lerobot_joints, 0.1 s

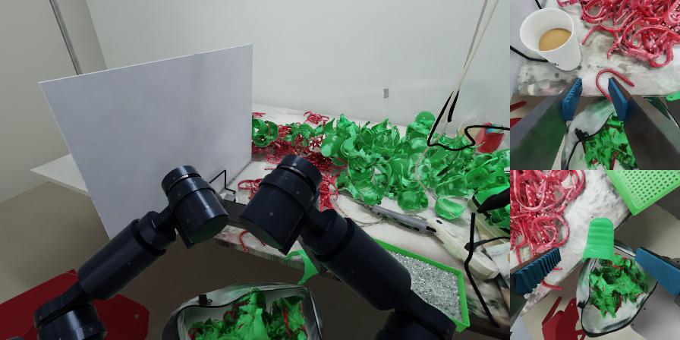R joints 161 -128 50 60 4 -129 -63, 527 -125 97, 36 -21 -91, -87 -43 -24, 91. L joints -135 -114 142 -81 -2 97 -38, 634 53 79, 54 -21 -82, -36 -93 1, 33. Torso joints 352. Base. Camera 140 2 557, 85 -1 -53, -2 -100 -1
{"right_j1.pos": 161.0, "right_j2.pos": -128.3, "right_j3.pos": 50.1, "right_j4.pos": 60.4, "right_j5.pos": 3.7, "right_j6.pos": -128.7, "right_j7.pos": -62.5, "right_grip.pos": 99, "left_j1.pos": -135.0, "left_j2.pos": -113.9, "left_j3.pos": 141.7, "left_j4.pos": -81.1, "left_j5.pos": -2.1, "left_j6.pos": 97.1, "left_j7.pos": -38.1, "left_grip.pos": 36, "t1.pos": 352.2, "forward.pos": 0.0, "left.pos": 0.0, "turn_left.pos": 0.0}

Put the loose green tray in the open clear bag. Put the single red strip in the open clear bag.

{"right_j1.pos": 160.9, "right_j2.pos": -128.3, "right_j3.pos": 49.9, "right_j4.pos": 60.4, "right_j5.pos": 3.7, "right_j6.pos": -128.6, "right_j7.pos": -62.3, "right_grip.pos": 99, "left_j1.pos": -134.8, "left_j2.pos": -113.9, "left_j3.pos": 141.8, "left_j4.pos": -80.9, "left_j5.pos": -1.9, "left_j6.pos": 96.6, "left_j7.pos": -38.1, "left_grip.pos": 35, "t1.pos": 352.2, "forward.pos": 0.0, "left.pos": 0.0, "turn_left.pos": 0.0}
